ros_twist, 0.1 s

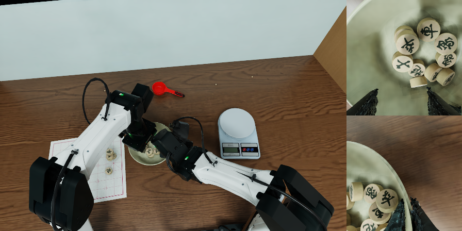R 322 -28 100, 66 9 -74, -14 -96 -24, 8. L 307 67 131, -8 -11 -99, 80 -60 0, 38. Camera 23 -15 813, 50 -3 -87, -10 -99 -2

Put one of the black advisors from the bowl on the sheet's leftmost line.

right_twist: {linear: {x: 0.000, y: 0.000, z: 0.000}, angular: {x: 0.00, y: 0.00, z: 0.00}}
right_gripper: {position: 0.000}
left_twist: {linear: {x: 0.001, y: 0.000, z: -0.094}, angular: {x: 0.03, y: 0.02, z: 0.00}}
left_gripper: {position: 0.038}
